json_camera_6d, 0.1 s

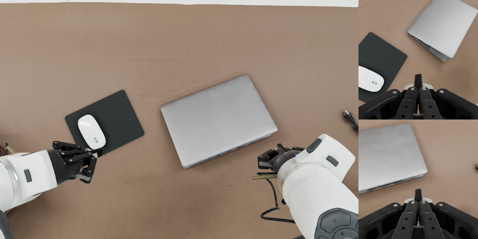R 241 71 655, 13 -21 97, 98 -11 -15, 0. L -190 79 639, 49 -13 86, 78 50 -37, 0. Camera 879, 1 -11 -99
{"right": {"position": [0.241, 0.071, 0.655], "rotation": [-0.139, -0.972, -0.192, 0.982, -0.110, -0.152], "gripper": 0.000}, "left": {"position": [-0.190, 0.079, 0.639], "rotation": [0.378, -0.858, -0.349, 0.783, 0.497, -0.373], "gripper": 0.000}}

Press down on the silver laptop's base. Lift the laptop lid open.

{"right": {"position": [0.225, 0.090, 0.668], "rotation": [-0.149, -0.947, -0.283, 0.976, -0.095, -0.198], "gripper": 0.000}, "left": {"position": [-0.156, 0.099, 0.651], "rotation": [0.391, -0.792, -0.470, 0.709, 0.584, -0.396], "gripper": 0.000}}
